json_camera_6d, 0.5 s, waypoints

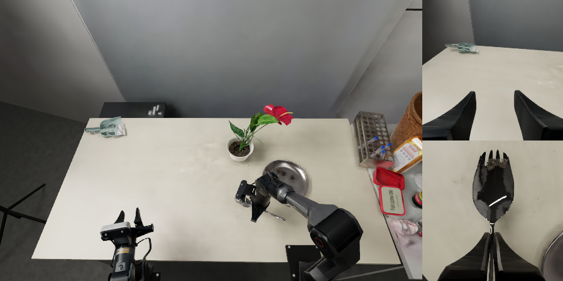R 185 264 947, 3 58 82, 42 -75 51, 4. L -280 253 829, -15 -63 76, 99 -16 6, 46. Camera 1001, -2 -56 -83
{"right": {"position": [0.185, 0.264, 0.947], "rotation": [-0.907, -0.328, 0.264, 0.420, -0.747, 0.515], "gripper": 0.004}, "left": {"position": [-0.280, 0.253, 0.829], "rotation": [-0.081, -0.758, -0.647, 0.985, -0.158, 0.062], "gripper": 0.046}}

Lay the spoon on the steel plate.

{"right": {"position": [0.310, 0.183, 0.994], "rotation": [-0.873, -0.323, 0.366, 0.477, -0.724, 0.498], "gripper": 0.000}, "left": {"position": [-0.279, 0.253, 0.829], "rotation": [-0.082, -0.758, -0.647, 0.986, -0.158, 0.060], "gripper": 0.046}}
